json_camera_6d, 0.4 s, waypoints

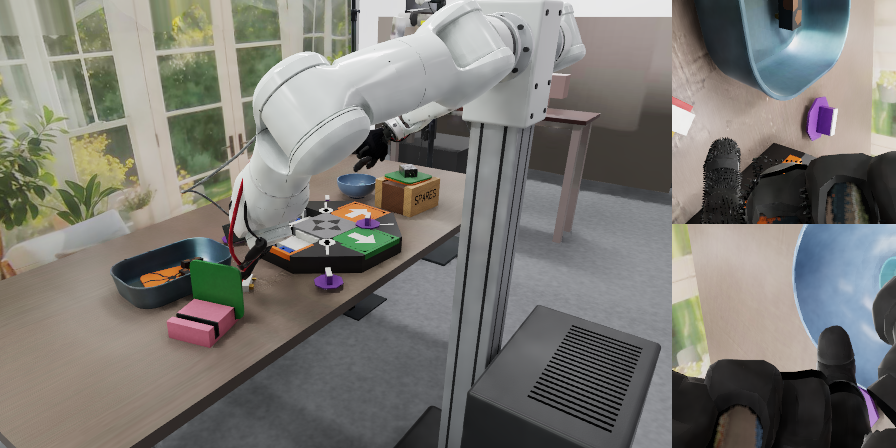R 86 -184 1630, -13 75 65, 93 -14 34, 22, tips -6 -139 193, 4 -155 186, 0 -131 118, 8 -123 102, 20 -127 101. L -200 77 1058, -57 76 31, 2 -37 93, 62, tips -52 123 192, -33 194 192, -19 132 96, -3 134 89, 8 132 78. Camera 550, 0 -92 -38
{"right": {"position": [0.086, -0.184, 1.630], "rotation": [-0.347, -0.650, 0.676, 0.929, -0.137, 0.344], "gripper": 0.022, "thumb": [-0.006, -0.139, 0.193], "index": [0.004, -0.155, 0.186], "middle": [0.000, -0.131, 0.118], "ring": [0.008, -0.123, 0.102], "little": [0.020, -0.127, 0.101]}, "left": {"position": [-0.200, 0.077, 1.058], "rotation": [-0.820, -0.538, -0.195, 0.019, -0.367, 0.930], "gripper": 0.062, "thumb": [-0.052, 0.123, 0.192], "index": [-0.033, 0.194, 0.192], "middle": [-0.019, 0.132, 0.096], "ring": [-0.003, 0.134, 0.089], "little": [0.008, 0.132, 0.078]}}

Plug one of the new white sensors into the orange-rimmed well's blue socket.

{"right": {"position": [0.086, -0.186, 1.630], "rotation": [-0.346, -0.652, 0.675, 0.929, -0.138, 0.343], "gripper": 0.024, "thumb": [-0.006, -0.139, 0.193], "index": [0.005, -0.154, 0.185], "middle": [0.000, -0.131, 0.118], "ring": [0.008, -0.123, 0.102], "little": [0.020, -0.127, 0.101]}, "left": {"position": [-0.190, 0.092, 1.063], "rotation": [-0.818, -0.534, -0.214, 0.003, -0.376, 0.927], "gripper": 0.064, "thumb": [-0.052, 0.123, 0.192], "index": [-0.032, 0.194, 0.192], "middle": [-0.019, 0.132, 0.096], "ring": [-0.003, 0.134, 0.089], "little": [0.008, 0.132, 0.078]}}
